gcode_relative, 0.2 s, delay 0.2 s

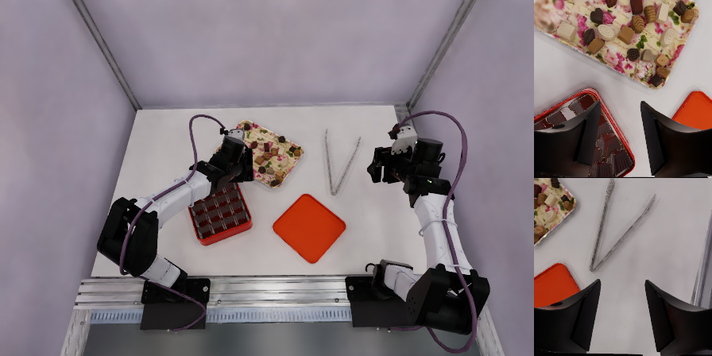R 320 -314 197, 79 21 -57, 22 -97 -5, 61. L 352 106 127, 67 -21 -71, -12 -98 18, 54. Camera -158 17 966, 50 1 -87, -1 -100 -2

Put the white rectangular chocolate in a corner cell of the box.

T1 G91 G1 X0.8 Y-0.1 Z0.7 A0.0 B-0.2 C-0.2 S59.6
T2 G91 G1 X35.6 Y-30.7 Z-19.5 A2.8 B0.3 C-2.2 S29.5
